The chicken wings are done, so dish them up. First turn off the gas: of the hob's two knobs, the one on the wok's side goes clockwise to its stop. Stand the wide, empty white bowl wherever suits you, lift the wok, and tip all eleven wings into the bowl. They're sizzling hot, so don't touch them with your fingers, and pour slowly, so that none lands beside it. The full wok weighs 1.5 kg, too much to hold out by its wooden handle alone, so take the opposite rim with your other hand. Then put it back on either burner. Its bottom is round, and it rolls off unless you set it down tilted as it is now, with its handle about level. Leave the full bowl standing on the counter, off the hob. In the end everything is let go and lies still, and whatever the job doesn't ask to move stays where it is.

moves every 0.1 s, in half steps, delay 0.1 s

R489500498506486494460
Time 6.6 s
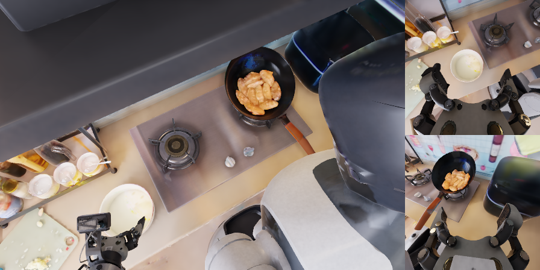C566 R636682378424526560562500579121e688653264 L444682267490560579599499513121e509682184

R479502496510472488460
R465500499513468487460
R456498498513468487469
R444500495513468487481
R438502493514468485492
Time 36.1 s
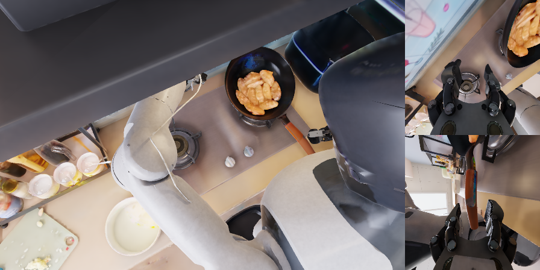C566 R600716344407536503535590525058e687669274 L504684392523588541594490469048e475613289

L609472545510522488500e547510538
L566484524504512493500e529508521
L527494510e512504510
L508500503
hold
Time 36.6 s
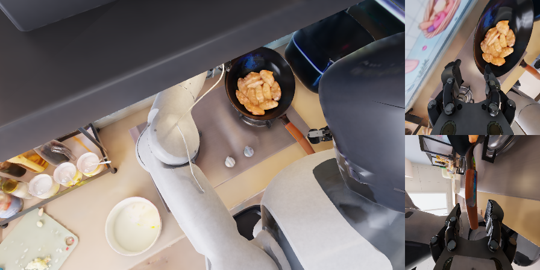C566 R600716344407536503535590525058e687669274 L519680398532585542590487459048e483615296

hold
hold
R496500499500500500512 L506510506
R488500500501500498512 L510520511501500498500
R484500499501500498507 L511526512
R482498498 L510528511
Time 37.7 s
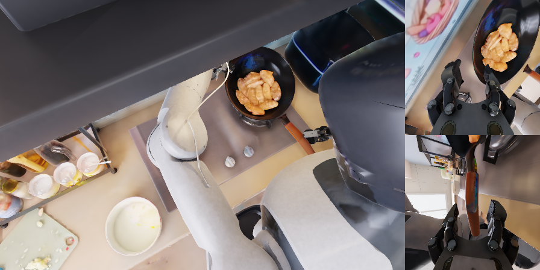C566 R595718344407537504537590525069e687671275 L523690403533584544590486459048e488621300

R484504499 L510524511e525506514
R486502500 L505522510
R488502500 L505518510
R488502500 L506518509
R491500499 L506512506
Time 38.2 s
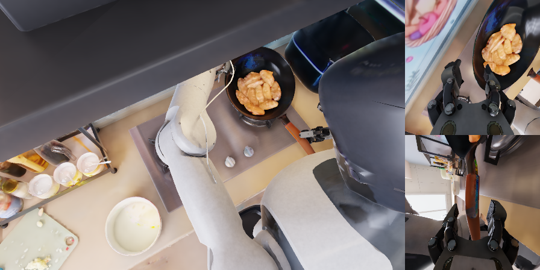C566 R592719345407537504536590525069e686672276 L525695406533584544590486459048e492624303

R491500499 L504510505
R491502499 L503512507
R491502499 L503512507
R493500500 L504512505e519502508
R493500500 L504510505e519500508
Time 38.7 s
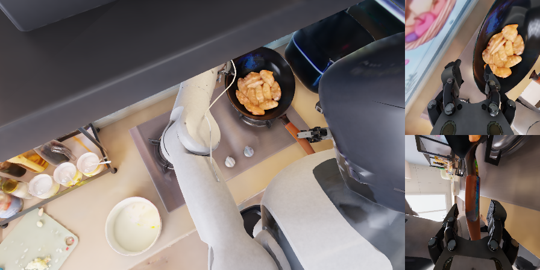C566 R590719345407537503536590525069e686673277 L526698407534584543590485459048e494626304

R494500498 L501508506
R494500498 L501506506
R496502499 L504508505
R496502499 L504508505
R494500501 L503508502
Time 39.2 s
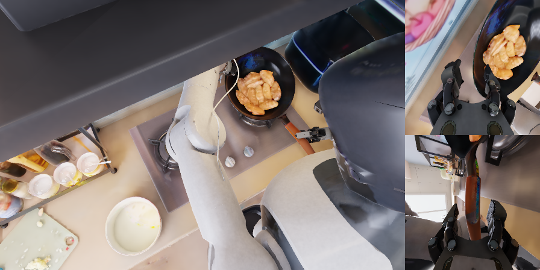C566 R589719344407537503536590525069e686674277 L527699408533584544590486459048e497627305

R494500501 L503508502
R496502499 L503506502
R496502499 L502506504
R496502499 L501506503
R496502499 L502508504
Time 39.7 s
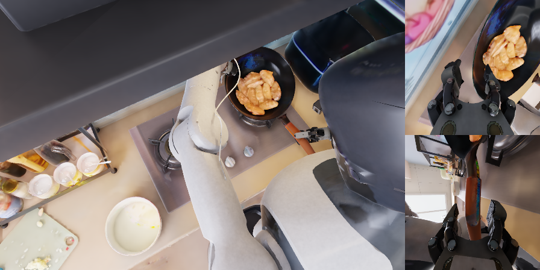C566 R588720344407537503536590525069e686674278 L527701409533584544590486459048e499629306

R496502499 L503508502e516502505
R496502499 L503508502
L498504503
hold
hold
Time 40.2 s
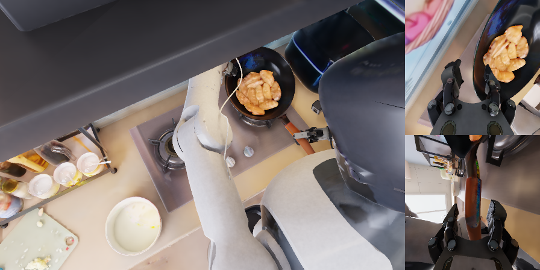C566 R587720344407537503536590525069e686675278 L528702410533584544590487459048e501630306

hold
R500500500501500498460 L501500498500500500460
R500500500501500498460 L500500500500500500460
R500498500500500500460 L500498500500500500464
R500500500500500500462 L499498502500500500483
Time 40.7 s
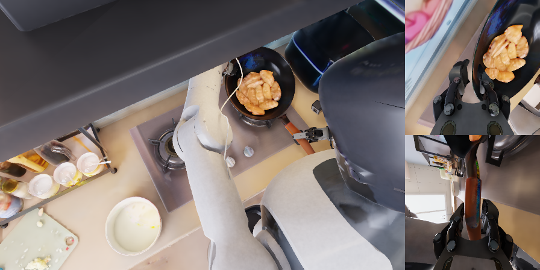C566 R587720344407537503537589526033e686675278 L528702410533584544590486459004e501630306

R500500500500500500468
R500498500500500500468
R500498500500500500468
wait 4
R495490497 L493490496
R490480493 L487480491
R485474493503500499490 L483474489501500498496
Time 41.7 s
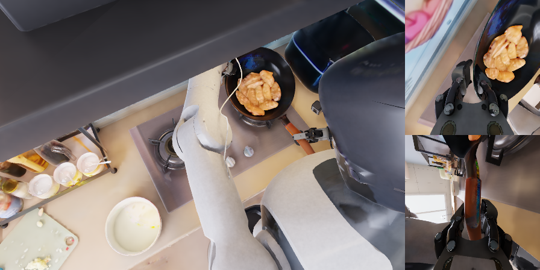C566 R587719343408538502538589525033e686674278 L527702408533584542590486458005e499628306

R483470496 L484466495
R483468496 L485464497505498496495
R485472497504500501490 L488468497505498496495
R487478498 L485474493
R486482496503496502490 L482478491504496498495
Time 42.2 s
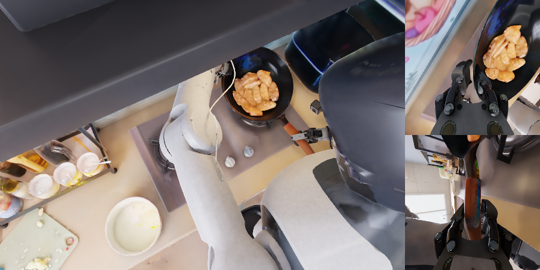C566 R584715341408540502539588526033e686673277 L523697405534584543590485458005e493622303

R486484496503496502490 L479480489503494499495
R484484495503496502490 L477482487503494499495
R483484494503496502490 L477480487504494498495
R482484495503496502490 L477480487504494498495
R483484496503494502490 L477482487504494498495e483470482
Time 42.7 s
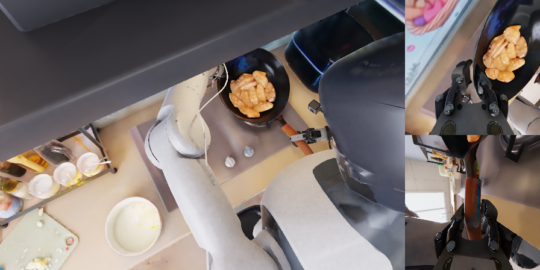C566 R581713339408540500538588528033e687673279 L518695401532583545591485462005e487617298

R484486495503494502490 L478484486504494498495e485472483
R484486495503494502490 L477484485503494499495
R484486495503494502490 L477484485503494499495
R484486495503494502490 L478484486503494499495
R484488495503494502490 L478486486503494499495
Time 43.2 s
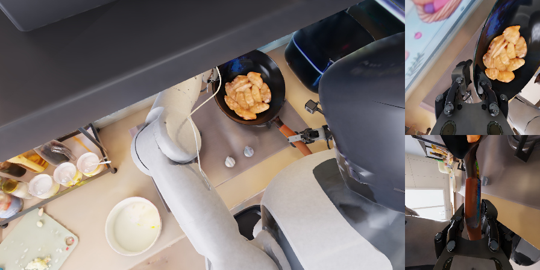C566 R578711338409540496537588530033e687674282 L512694396530583547593485466005e482612294

R486488496503494502490 L478486486504494498495
R486488496502494501490 L477486485504494498495
R484488495502492501490 L477488485503492499495
R484488495503492502490 L478486486503492499495
R486490496503494502490 L478486486504494498495
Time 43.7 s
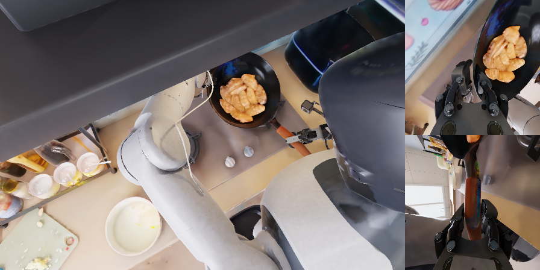C566 R576710336409541491536587533033e688674286 L507693391528582549595485471005e477608289

R486490496503494502490 L478486486504494498495
R486490496502494501490 L478488486503494499495
R486490496502494501490 L478486486503494499495
R486490496503494502490 L478486486504492498495
R486490496503494502490 L478486486504492498495
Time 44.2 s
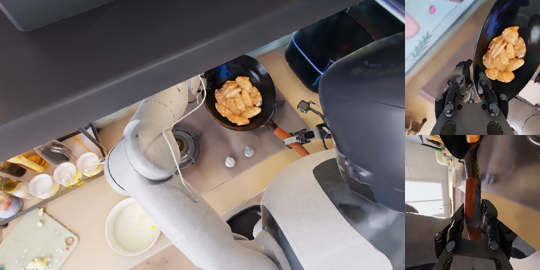C566 R574710335410542487535587535033e688675290 L502693386527582551596484476005e473606284

R486490496503492502490 L479488484504494498495
R486490496502492501490 L478486486506494499495
R485490497502494501490 L478488486506492499495
R485492497503494502490 L478488486503492499495
R485492497503494502490 L479488484503494499495
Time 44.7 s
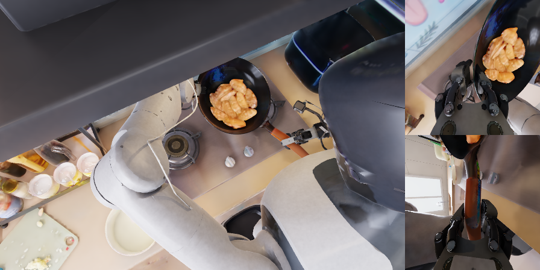C566 R571709333411543482534586538033e688676295 L496692380524581553597483481005e469604278

R487492498503494502490 L479486484504494498495
R487492498502494501490 L478488486504492498495
R487492498502494501490 L478488486506492499495
R487492498503494499490 L478488486506494499495
R485492497503494499490 L479488484504494498495
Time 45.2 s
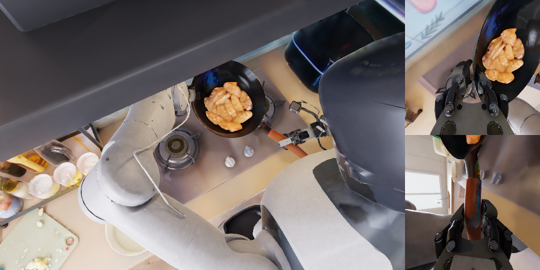C566 R569709332413544478533585541033e687676300 L491692375523580555597482486005e466603272

R485492497503494502490 L479488484504492498495
R485492497503492502490 L478488486506492499495
R487492498503492502490 L478488486506494499495
R487492498502494501490 L478488486504494501495
R484492499502494501490 L478488486504492501495
